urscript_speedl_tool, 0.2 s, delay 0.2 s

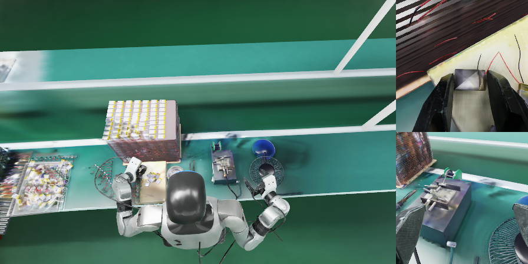R 247 892 300, -43 27 86, 90 5 44, 82. L -278 1022 384, 37 65 67, 87 0 -49, 28. Camera 1073, 0 86 50, 100 0 0

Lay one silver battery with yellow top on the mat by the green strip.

speedl(in_tool([0.000, 0.000, 0.000, 0.00, 0.00, 0.00]), a=5) # right
rq_move(0) # right
speedl(in_tool([0.039, -0.004, -0.033, 0.00, 0.00, -0.01]), a=5) # left
rq_move(203) # left
